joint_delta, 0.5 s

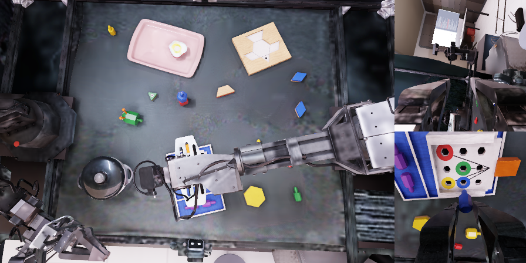R joints 12 34 -23 -1 86 0, -104 -6 85, 3 -13 -99, 98 22 0, 16. L joints -65 -5 61 -42 -61 101, -282 188 201, -49 -87 -5, -14 13 -98, 29. Camera -104 4 708, 15 1 -99, 4 -100 0

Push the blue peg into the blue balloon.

R500506520500477500485 L500500500500500500501
